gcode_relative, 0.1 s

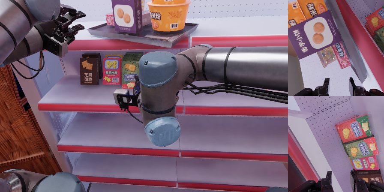R 347 99 498, 96 28 -1, -13 40 -91, 37. L 382 290 670, 92 -39 3, 19 36 -91, 39. Camera -246 13 790, 83 11 -55, 10 -99 -5

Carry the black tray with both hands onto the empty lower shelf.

T1 G91 G1 X-1.7 Y3.1 Z2.8 A-1.0 B-0.1 C-1.0 S37.5
T2 G91 G1 X-2.8 Y-1.6 Z-2.1 A-1.0 B0.7 C-1.1 S38.6
